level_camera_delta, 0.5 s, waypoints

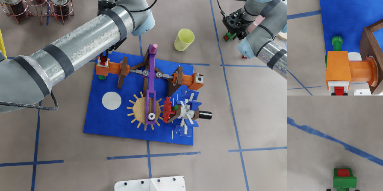R 622 817 658, 22 97 13, -48 -1 88, 40. L 5 680 383, -5 71 -70, 100 -1 -9, 14. Camera 850, 19 92 34, 98 -20 0

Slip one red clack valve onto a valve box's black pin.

R500509501500500500501 L500500500500500500486
